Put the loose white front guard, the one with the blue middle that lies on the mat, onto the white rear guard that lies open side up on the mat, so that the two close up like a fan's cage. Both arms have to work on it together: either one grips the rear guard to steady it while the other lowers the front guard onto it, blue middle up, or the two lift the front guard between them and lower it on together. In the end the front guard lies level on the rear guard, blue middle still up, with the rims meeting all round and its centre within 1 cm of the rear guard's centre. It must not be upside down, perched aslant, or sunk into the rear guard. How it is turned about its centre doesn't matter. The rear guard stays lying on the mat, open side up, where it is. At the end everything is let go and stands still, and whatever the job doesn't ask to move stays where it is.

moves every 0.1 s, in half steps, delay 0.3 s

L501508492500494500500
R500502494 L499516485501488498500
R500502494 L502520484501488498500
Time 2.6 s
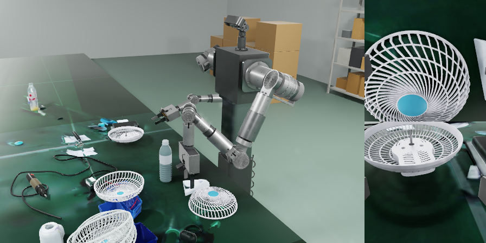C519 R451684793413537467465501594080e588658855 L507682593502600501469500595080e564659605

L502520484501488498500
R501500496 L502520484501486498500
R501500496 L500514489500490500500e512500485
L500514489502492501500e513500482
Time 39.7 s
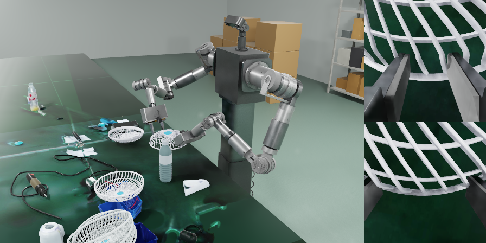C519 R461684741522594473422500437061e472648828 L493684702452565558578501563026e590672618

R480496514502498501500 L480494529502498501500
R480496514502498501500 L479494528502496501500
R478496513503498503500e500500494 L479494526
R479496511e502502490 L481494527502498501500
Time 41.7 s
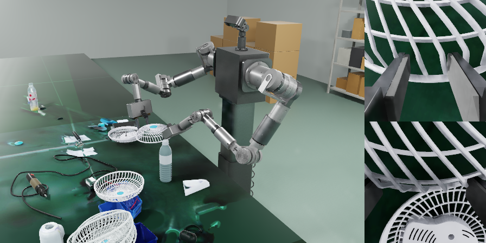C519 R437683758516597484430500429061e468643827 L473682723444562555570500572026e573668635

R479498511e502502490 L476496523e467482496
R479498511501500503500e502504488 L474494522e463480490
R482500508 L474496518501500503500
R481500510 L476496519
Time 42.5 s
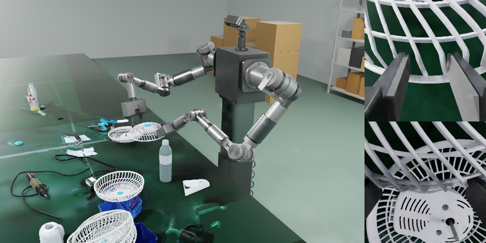C519 R428683764514598486431500428061e466641827 L464683729442561555569500573026e564664636

R479498511e501502485 L471496519
R483498506 L476498519
R481500510500500500500 L476496519504500501500e473480498
R481500510 L477494521e470478495
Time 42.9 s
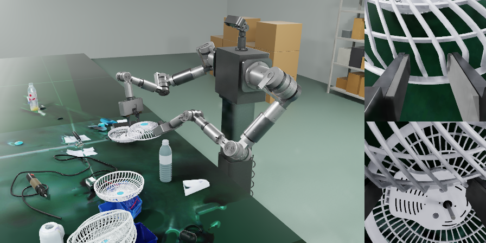C519 R422683768513599488431500428061e465640826 L459682733441559555568501573026e559660636

R479498509501502503500 L474496518500500504500
R477498510e499498487 L473496520
R479498509502500501500e499498485 L475496521
R481500506 L476494519501498503500e471476502
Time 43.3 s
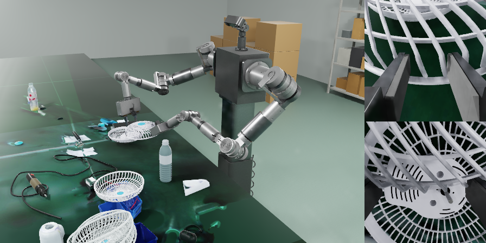C519 R418683770512599489431500427061e464638826 L454682736440557556568500573026e555657636

R479498509 L476496519e471476498
R479498509502502501500 L473498515500500504500
R479498509 L475496516
R480498507499500502500e499498487 L477498517
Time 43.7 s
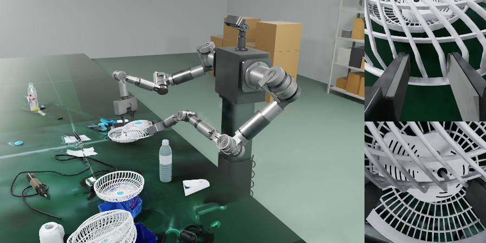C519 R413683774511599491432500427061e464637825 L449682739439556556567500574026e551654639

R479500509e499500485 L476496519504500501500e474476507
R481502506500500500500 L476494519e475474503
R480500507 L473498513500500504500
R478498507502500501500 L474496518
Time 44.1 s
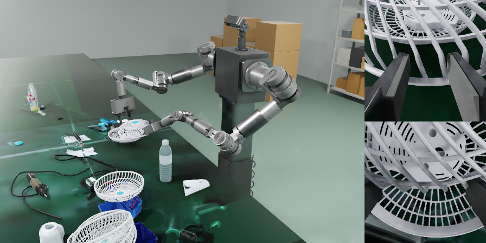C519 R407683777509599492432500427061e462635824 L444682743438554556567500575026e547651641

R486498503 L486498514e483480506
R488500504 L486496514e480478503
R485502505500500500500e501500485 L481498510501500503500
R485502505e501500481 L481498512
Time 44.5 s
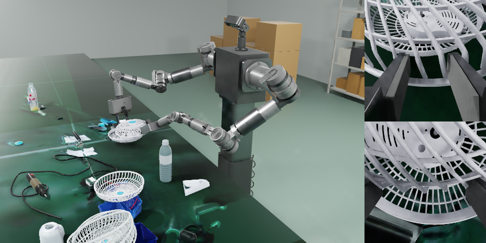C519 R403683779508599493432501426061e461633823 L439683745437553556566500575026e544647644

R488504498499500502500 L484502513
R491502501 L487500512501500503500
R491502501 L488498510e484480503
R490502503 L489500511e480476501
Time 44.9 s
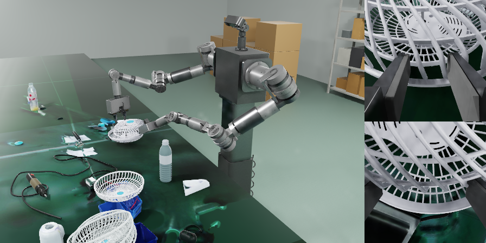C519 R398684781507600494433500426061e461632821 L435683748436552557566500575026e541643646

R491502501 L485500505
R494502500e500500483 L489500507501500503500
R494502500e503502482 L492498510
R496502494 L493502508e490486505
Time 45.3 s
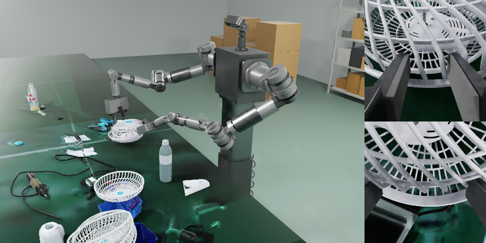C519 R396685783507600494433500426061e460631820 L433684749436551557566500575026e539640647

R496502499500500500500 L493500506e488482504
R496502499 L492498503
R497502497 L493498506
R499500497 L495498507
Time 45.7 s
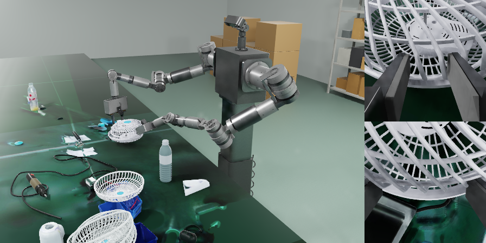C519 R394685784506600495433500426061e460631818 L431684750435550557566499575026e538639649

R501500498 L496498505
R499500497e504502484 L496498505
R499502497e505504482 L498498506
R501502492 L496500505501498503500
